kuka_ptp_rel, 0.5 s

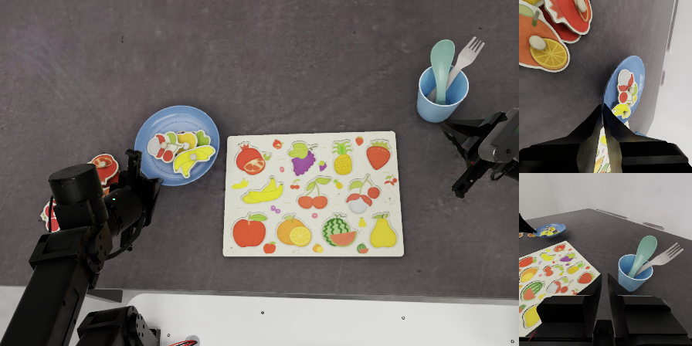R joints 3 76 27 17 -41 -22, 325 -174 112, 60 68 -41, 75 -67 -1, 9. L joints 10 56 20 -15 20 -66, 257 288 53, 64 -23 -74, 69 -26 68, 4. Camera -3 1 842, 33 14 -93, 4 -99 -13

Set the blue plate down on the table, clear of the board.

R: PTP_REL {A1 3.33, A2 22.83, A3 14.06, A4 -30.84, A5 -18.12, A6 -45.22}
R: GRIP(0.0)
L: PTP_REL {A1 3.49, A2 7.37, A3 -3.63, A4 10.38, A5 0.82, A6 1.16}
L: GRIP(0.0)
